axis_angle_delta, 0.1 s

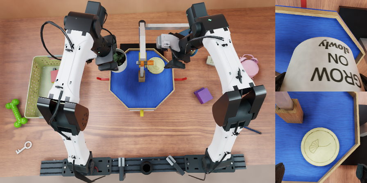R 405 -82 202, 3 58 -82, 100 0 4, 86. L 387 117 221, 3 -33 -94, 100 5 2, 78. Camera 33 31 895, 32 0 -95, -2 -100 -1

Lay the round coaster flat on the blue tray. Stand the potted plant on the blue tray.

right position: 0.0 0.0 0.0; gripper: 8.6
left position: 2.1 -2.6 0.0; rotation: -0.02 -0.58 0.81 1.9; gripper: 3.7
